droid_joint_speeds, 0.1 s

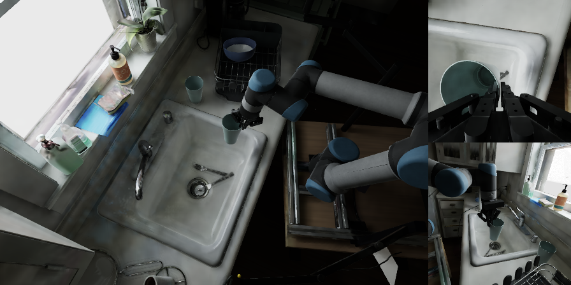R joints -210 -107 122 -111 -87 70, 401 -66 196, 12 -1 -99, -98 17 -12, 4. Camera 475 498 1142, 3 -45 -89, -100 -8 0

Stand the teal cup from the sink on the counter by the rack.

[0.01, 0.01, 0.00, -0.01, 0.00, 0.01, 1.00]
